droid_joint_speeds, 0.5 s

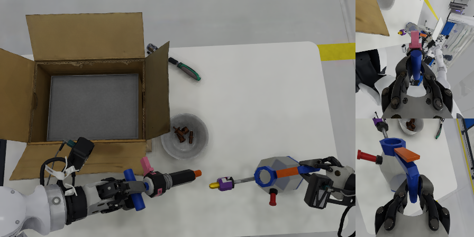R joints -70 -4 56 -106 -68 -20 -13, 363 -298 159, 47 63 -62, 88 -27 39, 17. L joints -11 -12 0 -126 -73 24 -27, 329 91 326, 18 -83 -52, 32 -45 83, 19. Camera 302 16 970, 24 -2 -97, -6 -100 0

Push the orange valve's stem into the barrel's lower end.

[0.04, -0.05, 0.01, -0.13, -0.19, -0.05, 0.22, 1.00, 0.11, -0.79, 0.09, 0.00, -0.05, 0.27, 0.81, 1.00]
